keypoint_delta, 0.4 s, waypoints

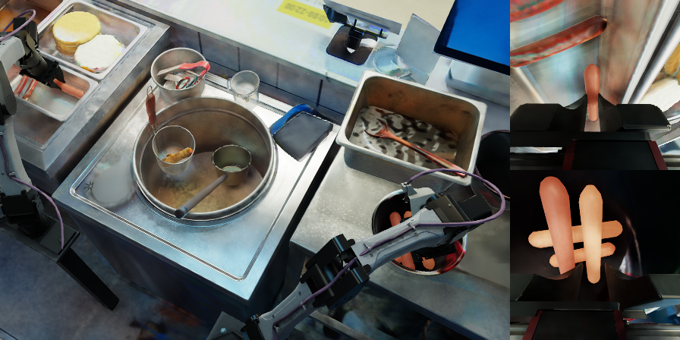R 399 1064 392, 8 96 26, 97 -13 20, 46. L -628 1161 998, -4 96 29, 44 -25 86, 19. Camera 1218, 0 86 51, 100 0 0

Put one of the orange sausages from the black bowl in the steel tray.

R497493500501502501509498502 L501501499494506480511496513
